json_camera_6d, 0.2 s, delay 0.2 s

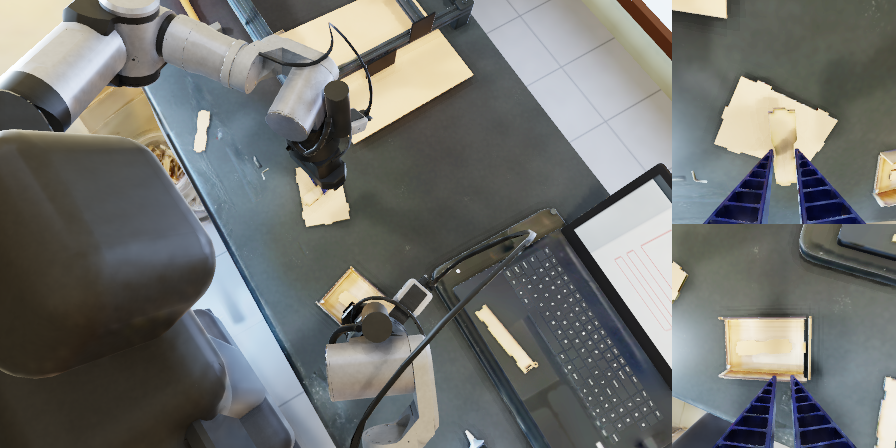R 67 175 943, 8 -3 100, 75 66 -4, 16. L -27 -71 1062, 10 39 92, 66 67 -35, 23. Camera 1043, 0 -29 -96
{"right": {"position": [0.067, 0.175, 0.943], "rotation": [0.651, -0.755, -0.080, 0.754, 0.655, -0.040], "gripper": 0.016}, "left": {"position": [-0.027, -0.071, 1.062], "rotation": [0.746, -0.640, 0.185, 0.658, 0.665, -0.354], "gripper": 0.023}}

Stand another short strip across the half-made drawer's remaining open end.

{"right": {"position": [0.054, 0.115, 0.932], "rotation": [0.679, -0.733, -0.042, 0.731, 0.671, 0.123], "gripper": 0.016}, "left": {"position": [-0.024, -0.077, 1.040], "rotation": [0.719, -0.671, 0.181, 0.659, 0.576, -0.484], "gripper": 0.018}}
